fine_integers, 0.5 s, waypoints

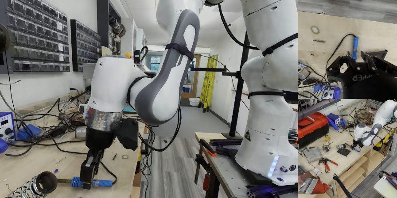R 550 131 29, 20 2 -98, -8 100 0, 50. Camera 385 467 337, 4 -98 -20, -100 -5 5
55020,13074,2870,-1234,29346,103,5002

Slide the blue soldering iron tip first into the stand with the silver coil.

55188,13105,1789,-1203,29338,120,4999
